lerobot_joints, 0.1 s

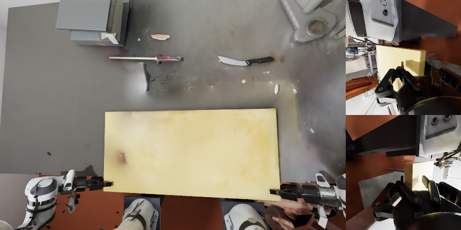R joints -60 26 -3 -144 19 113 -86, 145 -399 13, -11 84 -53, -1 53 85, 60. L joints 67 30 -1 -136 -15 108 79, 148 444 12, -10 -84 -53, -1 53 -85, 64. Camera 464 -3 833, 6 11 -99, 0 -99 -11
{"right_j1.pos": -60.0, "right_j2.pos": 26.2, "right_j3.pos": -2.7, "right_j4.pos": -144.3, "right_j5.pos": 19.2, "right_j6.pos": 113.1, "right_j7.pos": -86.0, "right_grip.pos": 68, "left_j1.pos": 67.5, "left_j2.pos": 29.9, "left_j3.pos": -1.2, "left_j4.pos": -136.5, "left_j5.pos": -15.4, "left_j6.pos": 108.3, "left_j7.pos": 79.5, "left_grip.pos": 73}

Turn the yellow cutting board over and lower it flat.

{"right_j1.pos": -60.0, "right_j2.pos": 25.5, "right_j3.pos": -2.8, "right_j4.pos": -144.6, "right_j5.pos": 19.0, "right_j6.pos": 112.6, "right_j7.pos": -85.9, "right_grip.pos": 69, "left_j1.pos": 67.4, "left_j2.pos": 29.1, "left_j3.pos": -1.2, "left_j4.pos": -136.7, "left_j5.pos": -15.4, "left_j6.pos": 107.7, "left_j7.pos": 79.3, "left_grip.pos": 73}
